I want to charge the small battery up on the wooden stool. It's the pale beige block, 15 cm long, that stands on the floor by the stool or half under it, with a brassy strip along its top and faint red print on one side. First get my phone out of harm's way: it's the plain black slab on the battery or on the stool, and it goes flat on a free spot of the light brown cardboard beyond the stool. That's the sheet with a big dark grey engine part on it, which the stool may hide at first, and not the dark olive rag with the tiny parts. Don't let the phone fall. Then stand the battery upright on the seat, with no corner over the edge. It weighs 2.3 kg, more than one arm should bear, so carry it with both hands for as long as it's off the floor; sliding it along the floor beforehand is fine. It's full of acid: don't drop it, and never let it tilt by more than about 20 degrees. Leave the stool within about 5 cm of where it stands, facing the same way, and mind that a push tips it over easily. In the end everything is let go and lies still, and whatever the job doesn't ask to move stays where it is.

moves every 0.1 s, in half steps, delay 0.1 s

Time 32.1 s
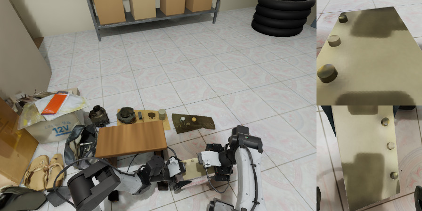C545 R545675329458589518492476597098 L526695330592533521520505402090

L484496481500510498490
L484496481500510498490
L484496481500510500490
L488498481500508500490
L489496483500508498490
L493496485500508498490
L497496486500506498490
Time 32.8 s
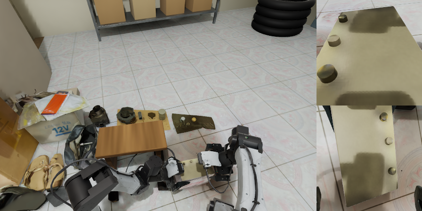C545 R545675329458589518492476597098 L524695330592533519519505402090

L499496488
L501496488
L503496490
L503496490
L503496490
L503498490
L503498492
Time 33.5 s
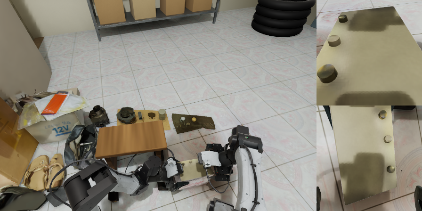C545 R545675329458589518492476597098 L523695329592533519519505402090

L502498494
L502498496
L502498496
L502498496
L502498496
L502498496
L502498498
hold
L502498498
hold
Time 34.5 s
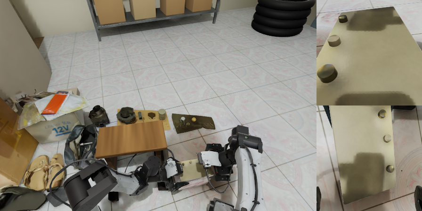C545 R545675329458589518492476597098 L523695329593533519518505402090

hold
R492526503 L502498498500502500514
R481550508500498500500 L502498498500502500509
R480554500 L502498500500500500507
R484544495 L499500508
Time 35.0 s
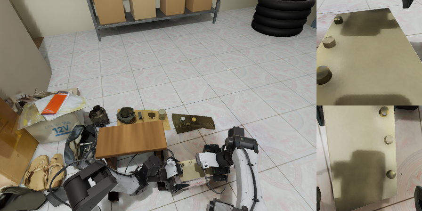C545 R544681331458589518489475596098 L523694328593532516515504401098

R492526503498506500500 L499500508
R493514511498506500500 L499500508
R494506520498506500500 L499500508
R496504522496506500500 L499500508
R499508516496506500500 L499500508
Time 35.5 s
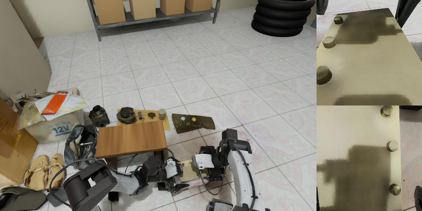C545 R541686333457589518489475596098 L523694328593532516515504401098

R499508510498506498500 L499502508
R499514508494502498500 L499502508
R498522506486498497500 L499502508
R498528502480496496500 L499502508
R498528498480496494500 L499502508
